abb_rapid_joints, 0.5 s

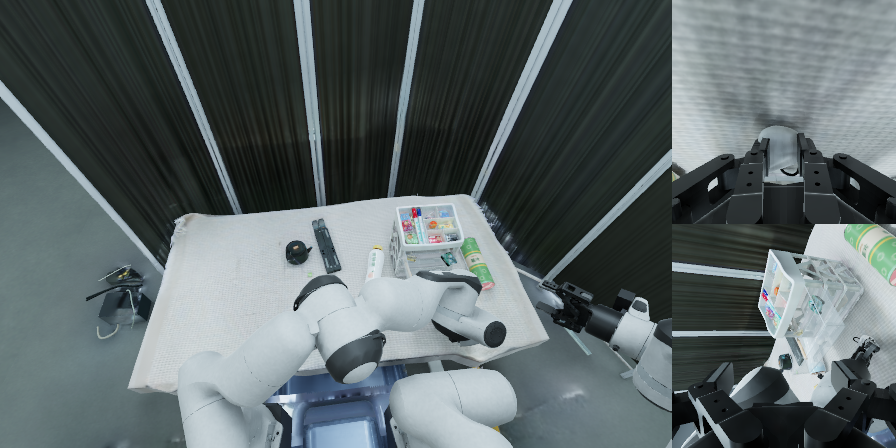R joints 3 -54 -81 -141 17 107 -67, 231 -553 325, 73 60 -33, -20 -27 -94, 85. L joints -64 51 -7 -86 61 129 17, 352 -396 31, 62 7 -78, -10 99 0, 22. Camera -113 -27 1078, 63 0 -77, -4 -100 -3
T_ROB_R: MoveAbsJ [2.7,-53.7,-80.6,-140.7,16.6,106.9,-67.4], vmax, fine, tool0;
T_ROB_R: g_MoveTo 84.9;
T_ROB_L: MoveAbsJ [-64.3,51.0,-7.2,-85.6,61.1,129.2,17.3], vmax, fine, tool0;
T_ROB_L: g_MoveTo 21.8;

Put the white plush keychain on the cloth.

T_ROB_L: MoveAbsJ [-64.2,52.0,-7.1,-84.4,61.2,129.2,17.3], vmax, fine, tool0;
T_ROB_L: g_MoveTo 0.0;
